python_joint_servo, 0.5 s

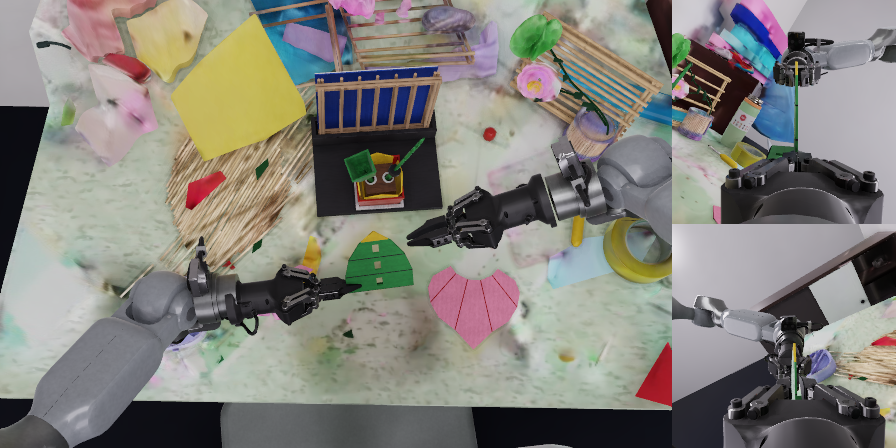R joints 44 32 -115 89 96 5 -65, 399 -102 278, -12 95 -30, 86 -5 -50, 13. L joints 33 -44 35 -83 -69 -4 59, 359 -18 200, 1 -100 8, -86 3 51, 2. Camera 124 37 1326, 28 -3 -96, -11 -99 0
right.servo_j([0.768, 0.550, -2.013, 1.561, 1.677, 0.089, -1.142])
right.gripper.move(0.013)
left.servo_j([0.573, -0.768, 0.608, -1.441, -1.202, -0.072, 1.022])
left.gripper.move(0.002)

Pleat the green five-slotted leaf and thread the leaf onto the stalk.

right.servo_j([0.748, 0.577, -2.003, 1.586, 1.688, 0.101, -1.096])
right.gripper.move(0.014)
left.servo_j([0.573, -0.768, 0.609, -1.442, -1.201, -0.072, 1.023])
left.gripper.move(0.000)
